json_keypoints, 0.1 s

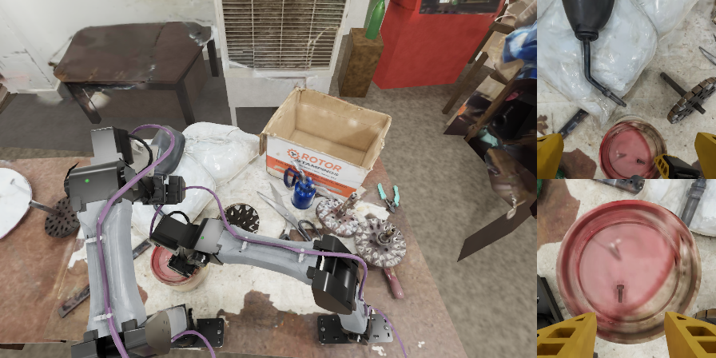R 167 225 169, 19 42 -89, 91 -42 0, 44. L 275 272 323, 49 -1 -87, -1 -100 1, 93. Camera -83 20 899, 56 -2 -83, -2 -100 1
{"right": {"points": [143.5, 174.8, 274.8, 137.6, 238.8, 168.5, 195.7, 212.2, 168.5]}, "left": {"points": [216.7, 273.6, 427.8, 274.6, 215.3, 323.6, 275.6, 328.3, 322.3]}}

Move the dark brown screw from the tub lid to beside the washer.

{"right": {"points": [141.0, 181.7, 277.1, 134.5, 247.7, 172.3, 191.9, 223.2, 171.9]}}
